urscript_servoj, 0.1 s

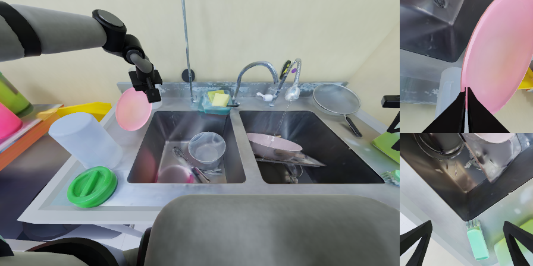R joints -55 112 -53 -101 25 16 -71, 326 -544 172, 7 8 -99, 77 -64 0, 89. L joints -89 55 -75 -85 -29 -35 -69, 550 281 198, 30 28 -91, -49 86 11, 2. Torso joints 628. Base. Camera 64 61 463, 70 0 -72, 0 -100 0
servoj([-0.9565, 1.9473, -0.9317, -1.7686, 0.4338, 0.2817, -1.2467]) # right
rq_move(2) # right
servoj([-1.5602, 0.9588, -1.3079, -1.4783, -0.5059, -0.6048, -1.2002]) # left
rq_move(249) # left
set_torso([0.628])
set_base([0.000, 0.000, 0.0000])

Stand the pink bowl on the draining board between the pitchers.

servoj([-1.5337, 0.9389, -1.2676, -1.4098, -0.6620, -0.7620, -1.0995]) # left
rq_move(255) # left
set_base([0.000, 0.000, -0.0001])
